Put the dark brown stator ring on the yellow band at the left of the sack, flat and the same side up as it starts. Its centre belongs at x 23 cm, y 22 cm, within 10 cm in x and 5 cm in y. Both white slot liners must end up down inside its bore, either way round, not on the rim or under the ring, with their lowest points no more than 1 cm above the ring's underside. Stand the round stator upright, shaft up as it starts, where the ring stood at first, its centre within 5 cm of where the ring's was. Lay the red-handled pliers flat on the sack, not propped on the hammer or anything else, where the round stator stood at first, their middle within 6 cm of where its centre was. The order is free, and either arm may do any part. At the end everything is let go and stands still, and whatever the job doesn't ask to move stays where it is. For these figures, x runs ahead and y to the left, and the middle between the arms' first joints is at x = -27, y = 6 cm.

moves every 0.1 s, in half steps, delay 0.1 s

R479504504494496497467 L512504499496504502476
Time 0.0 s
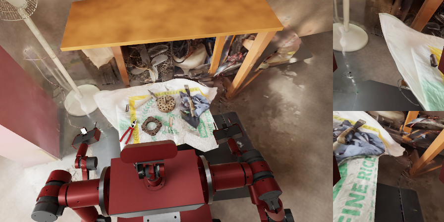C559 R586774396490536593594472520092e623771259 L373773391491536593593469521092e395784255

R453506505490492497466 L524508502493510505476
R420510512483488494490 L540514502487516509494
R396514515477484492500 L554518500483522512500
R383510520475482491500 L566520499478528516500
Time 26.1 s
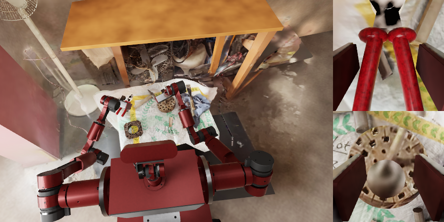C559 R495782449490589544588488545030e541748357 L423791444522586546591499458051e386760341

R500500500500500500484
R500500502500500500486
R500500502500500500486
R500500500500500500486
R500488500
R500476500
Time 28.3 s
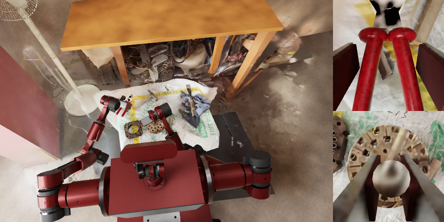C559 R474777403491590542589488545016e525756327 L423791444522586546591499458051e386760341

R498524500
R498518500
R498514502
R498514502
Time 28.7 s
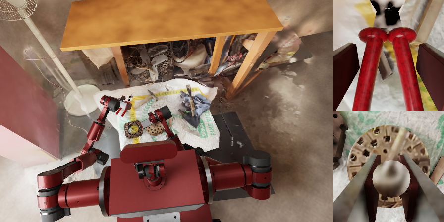C559 R474782402491590542589488545016e527759325 L423791444522586546591499458051e386760341

R498506502
hold
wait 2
R498500500500500500538 L522500504
R498500500500500500538 L541500508
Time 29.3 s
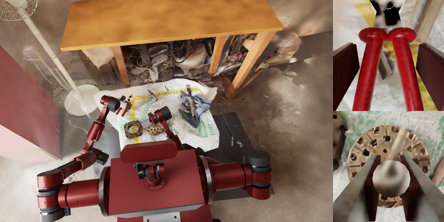C559 R474782403490590543589488545024e527759324 L423792444522586546591499458051e388759342

R506494481500500500519 L573500514
R510488459 L594498520
R536484447 L608498521
R561480440 L614496524
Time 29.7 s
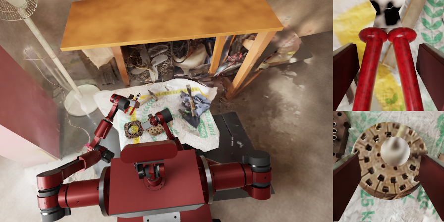C559 R475779398489589544588488545053e528761322 L440792447522586545591499458051e398756345

R589482459 L617498518
R611488479 L617498514
R618488486 L618498506
R618488488 L619498500
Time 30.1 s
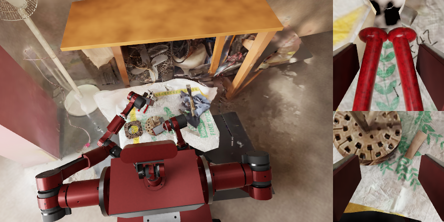C559 R495775390489589545588488546053e536768317 L465792451522586545591499458051e414748349

R618488488 L617502498
R618488490 L613504498
R614490490 L585524499
R608490489 L560542500
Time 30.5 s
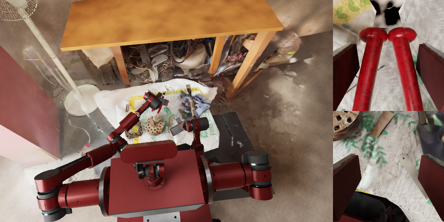C559 R521772387489589545588488546053e547773320 L489794450522586546591499458051e429738351

R579492492 L532552499
R553494495 L510550501
R524498498 L502536500
R506500501 L500522500
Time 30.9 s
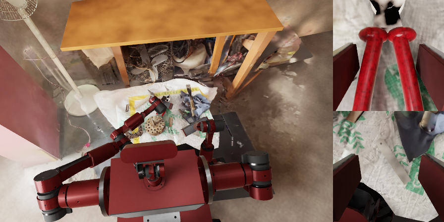C559 R536771386490589545588488545053e555776323 L494805450522586545591499458051e434732352

L502508500
hold
hold
hold
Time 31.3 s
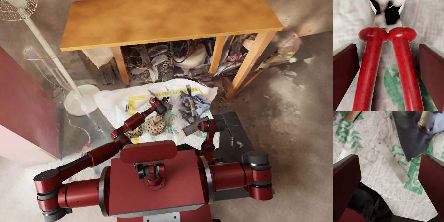C559 R536770386490589545588488545053e556776323 L494807450522586546591499458051e435732352

hold
L500500500500500500518
L500500500502500500518
L495484491502500500509
L490470481
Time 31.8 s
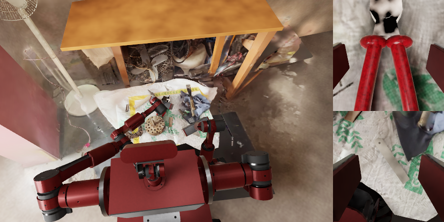C559 R536771386490589545588488545053e556776323 L495805451522585547591499458069e434733351

L477450469
L466434460
L439446464
L417458471
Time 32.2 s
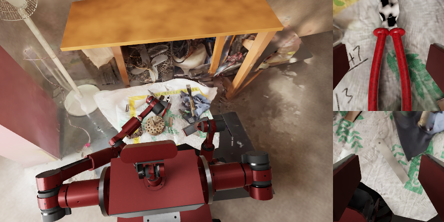C559 R536771386490589545588488545053e556776323 L489792444523585547591499458069e429744346

L400468480
L393472483
L389472482
L391472483
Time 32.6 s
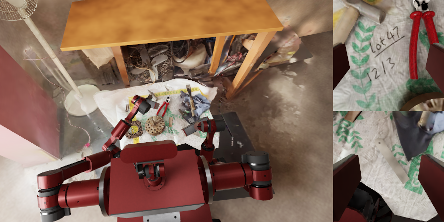C559 R536771386490589545588488545053e556776323 L468784440522585547591500458069e416754343

L391472485
L391472485
L399474484
L405474486
